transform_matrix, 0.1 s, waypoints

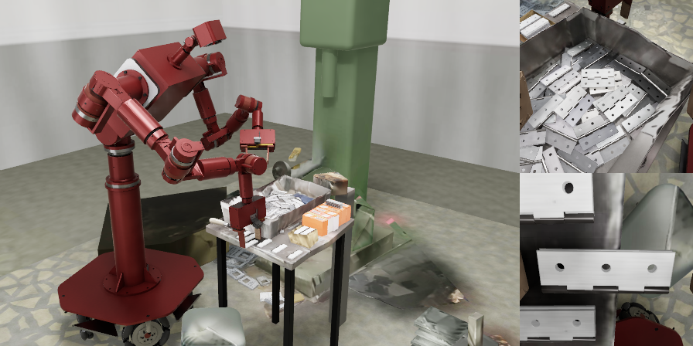R 423 -174 21, 9 -4 -99, -35 -94 1, 74. L 337 133 208, 28 -78 -56, -94 -33 0, 74. Camera 1001 -1681 858, -32 88 -34, 94 34 0
right matrix: 0.932 -0.350 0.093 0.423 -0.347 -0.937 -0.042 -0.174 0.101 0.007 -0.995 0.021; gripper: 0.074
left matrix: 0.183 -0.943 0.278 0.337 -0.527 -0.332 -0.782 0.133 0.830 -0.003 -0.558 0.208; gripper: 0.074

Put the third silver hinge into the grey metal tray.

right matrix: 0.931 -0.351 0.097 0.423 -0.349 -0.936 -0.036 -0.174 0.103 0.000 -0.995 0.018
left matrix: 0.184 -0.943 0.278 0.341 -0.540 -0.333 -0.773 0.136 0.821 -0.008 -0.570 0.208
